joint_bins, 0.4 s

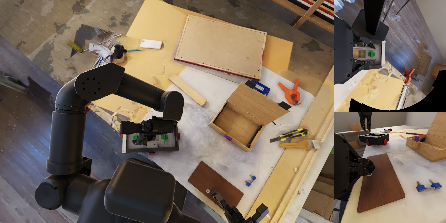R joints 122 -44 -67 -140 -119 25 16, 123 -307 24, 42 57 -70, -41 -57 -71, 0. L joints 63 170 55 -104 5 -77 -71, 232 142 112, -19 47 -86, 92 40 2, 40. Camera 158 -38 957, 27 9 -96, 36 -93 1

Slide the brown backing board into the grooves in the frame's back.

129 135 136 124 138 126 133 0 128 128 128 128 128 128 128 95
